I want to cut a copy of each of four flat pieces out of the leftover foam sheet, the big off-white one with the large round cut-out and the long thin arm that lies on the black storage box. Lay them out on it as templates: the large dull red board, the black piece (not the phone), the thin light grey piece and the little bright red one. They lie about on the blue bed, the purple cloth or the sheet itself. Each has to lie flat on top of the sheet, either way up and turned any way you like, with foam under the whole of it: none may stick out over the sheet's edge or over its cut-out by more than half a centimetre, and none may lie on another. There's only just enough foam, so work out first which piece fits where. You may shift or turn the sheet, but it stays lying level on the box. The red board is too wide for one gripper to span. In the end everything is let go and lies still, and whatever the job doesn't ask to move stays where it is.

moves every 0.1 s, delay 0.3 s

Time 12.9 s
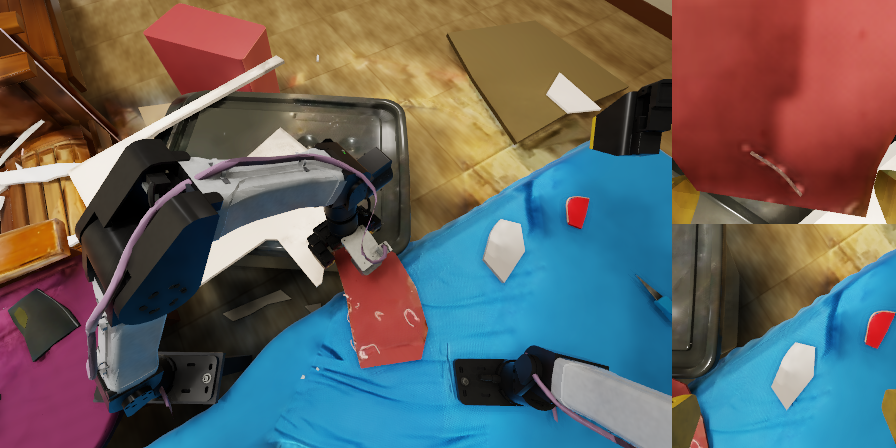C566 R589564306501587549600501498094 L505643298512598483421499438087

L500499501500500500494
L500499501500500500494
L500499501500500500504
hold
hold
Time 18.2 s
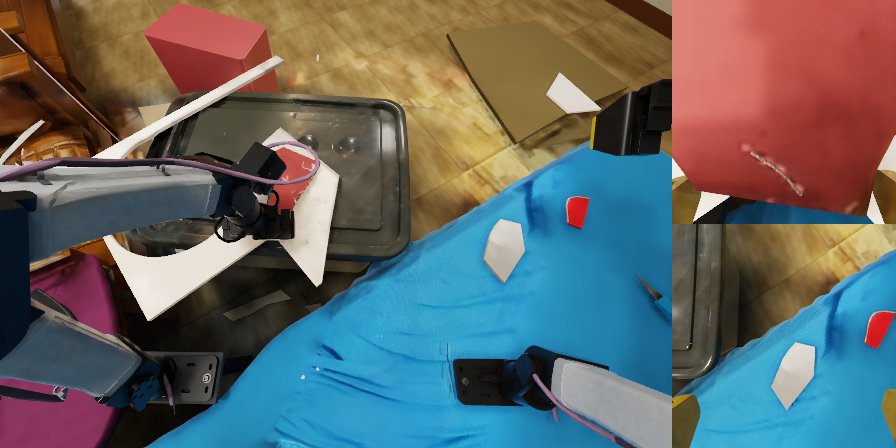C566 R589564306501587549600501498094 L460643309500599513600499505087

L493497510506497503500
L494497509505497502500
L496497507504498501500
L498497504503499501500
L500497502
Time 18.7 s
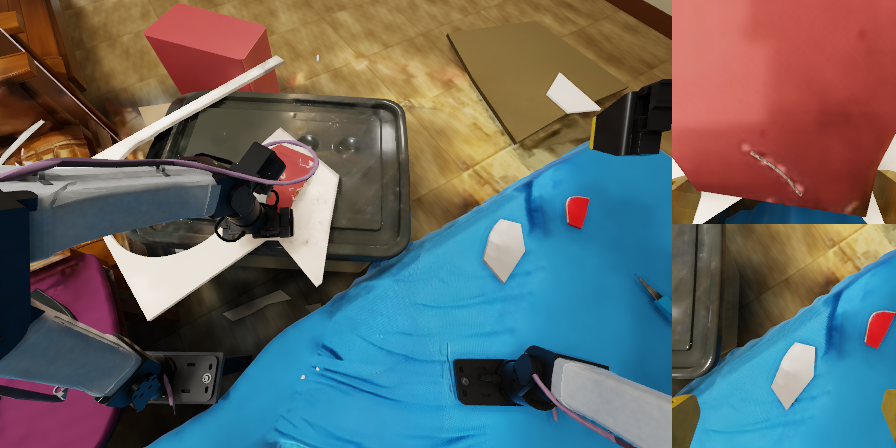C566 R589564306501587549600501498094 L458643310498599516600501507087

L501497501
L502497500
L502497500
L502497500
L502498500
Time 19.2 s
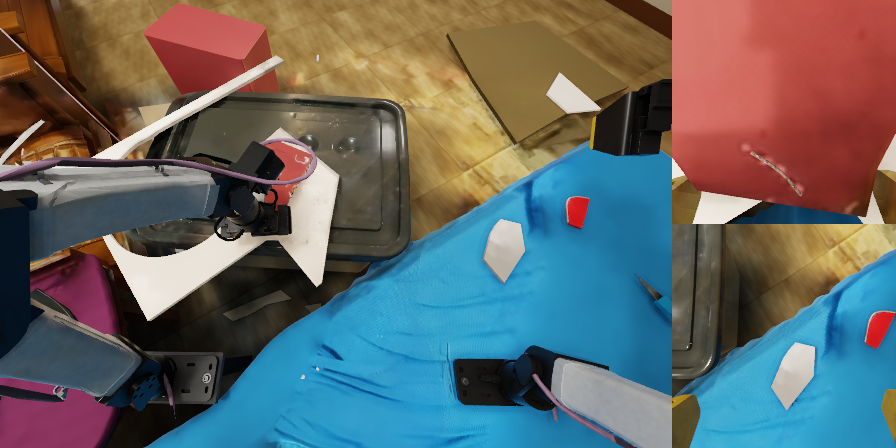C566 R589564306501587549600501498094 L457643311496598518600502509087

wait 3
L500504500
L500507500
L500510501
L499513500
L499514500499501500500
L499516499
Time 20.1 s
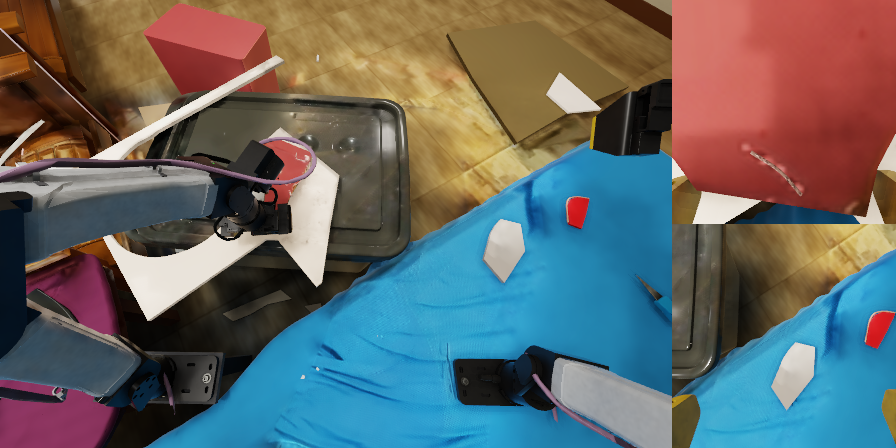C566 R589564306501587549600501498094 L458642312497598520600501509087

L499518498
L499516498497501501500
L498514497497501501500
L498511497497501501500
L498511497
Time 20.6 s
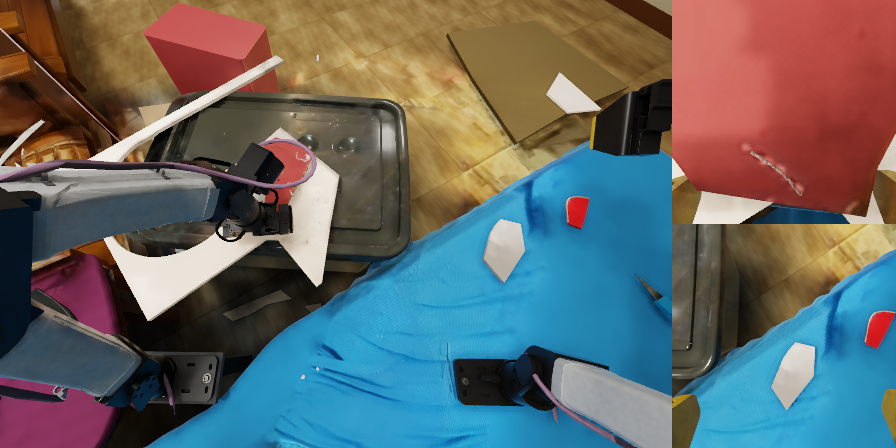C566 R589564306501587549600501498094 L458644312498598521600500509087

L498511497497501501500
L498511497497501501500
L498509497497501501500
L499506498
L500502499
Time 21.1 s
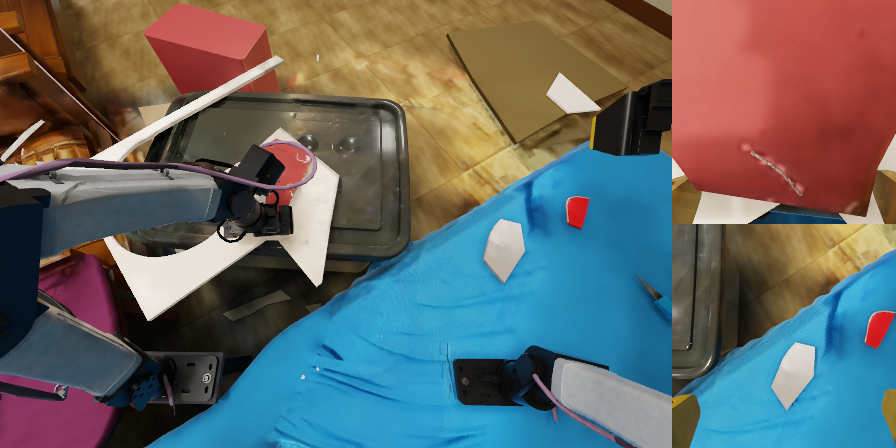C566 R589564306501587549600501498094 L458646312498598520600501509087

hold
hold
hold
L500500499500501500514
L500500499500500500508
L500500499500500500506
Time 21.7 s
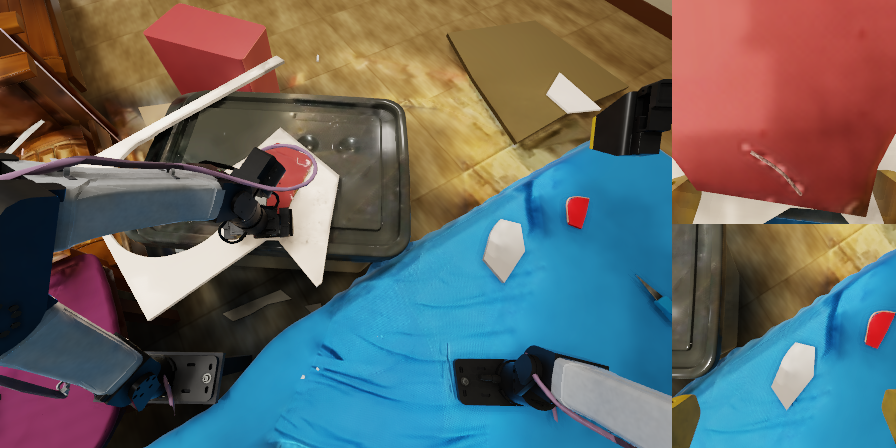C566 R589564306501587549600501498094 L458647312497598519600501508087

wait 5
L500485500
L500470500
L494449498501498499500
L489430499502497499500
L476440495503494498500
